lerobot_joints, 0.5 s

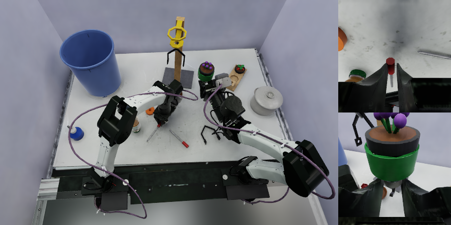R joints 33 67 29 46 16 -2, 351 -136 266, 95 29 13, 29 -96 0, 31. L joints -44 121 90 -57 -1 -5, 275 55 36, 5 0 -100, -61 -79 -2, 13. Camera -158 35 957, 47 -2 -88, -5 -100 0
{"right_j1.pos": 32.8, "right_j2.pos": 67.1, "right_j3.pos": 29.3, "right_j4.pos": 45.5, "right_j5.pos": 15.8, "right_j6.pos": -2.3, "right_grip.pos": 34, "left_j1.pos": -43.5, "left_j2.pos": 120.6, "left_j3.pos": 90.4, "left_j4.pos": -57.1, "left_j5.pos": -1.1, "left_j6.pos": -4.8, "left_grip.pos": 15}

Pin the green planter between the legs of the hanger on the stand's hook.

{"right_j1.pos": 32.8, "right_j2.pos": 67.1, "right_j3.pos": 29.3, "right_j4.pos": 45.5, "right_j5.pos": 15.8, "right_j6.pos": -2.3, "right_grip.pos": 0, "left_j1.pos": -43.2, "left_j2.pos": 108.8, "left_j3.pos": 85.5, "left_j4.pos": -51.5, "left_j5.pos": 4.0, "left_j6.pos": -23.2, "left_grip.pos": 0}
